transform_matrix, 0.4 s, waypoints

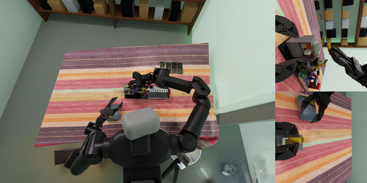R 451 71 217, 6 72 -69, 99 -11 -3, 16. L 356 161 131, 74 -65 -15, -66 -75 0, 57. Camera 66 0 1286, 30 0 -96, -5 -100 -2
right matrix: 0.098 0.993 0.060 0.451 0.688 -0.111 0.717 0.071 0.719 -0.029 -0.695 0.217; gripper: 0.016
left matrix: 0.118 -0.658 0.743 0.356 -0.097 -0.753 -0.651 0.161 0.988 0.005 -0.153 0.131; gripper: 0.057

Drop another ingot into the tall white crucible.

right matrix: 0.080 0.995 0.055 0.454 0.698 -0.095 0.710 0.072 0.712 -0.019 -0.702 0.206; gripper: 0.000
left matrix: 0.118 -0.658 0.743 0.357 -0.097 -0.753 -0.651 0.161 0.988 0.005 -0.153 0.131; gripper: 0.058
